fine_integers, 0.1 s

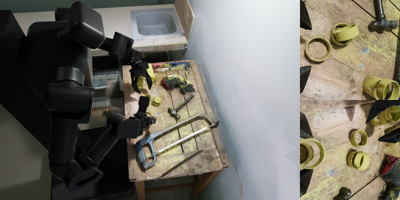R 283 -73 74, 27 58 -77, 91 -42 0, 51. L 304 119 52, 20 -48 -85, -92 -39 0, 63. Camera 185 -662 1086, 11 57 -82, 98 -19 0
28308,-7266,7448,-22315,-14305,-8076,5051,30442,11861,5201,23064,-15315,6455,6310

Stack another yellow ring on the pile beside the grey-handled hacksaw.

28086,-7819,7037,-22048,-14098,-8343,4326,30584,11251,4037,23046,-15320,6448,6342
